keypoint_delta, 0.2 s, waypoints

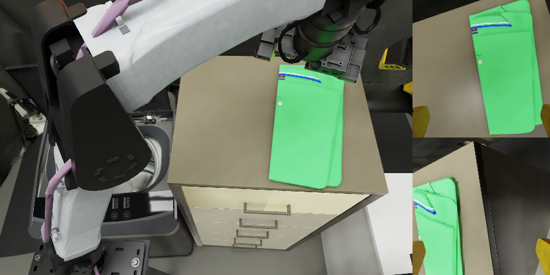R 393 506 411, -50 79 35, 79 58 -18, 94. L 143 362 330, 12 90 41, 94 2 -34, 93. Camera 573, -4 88 47, 100 4 0

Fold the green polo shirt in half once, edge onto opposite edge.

R500500500496497501504502499 L493493499506499499497500501
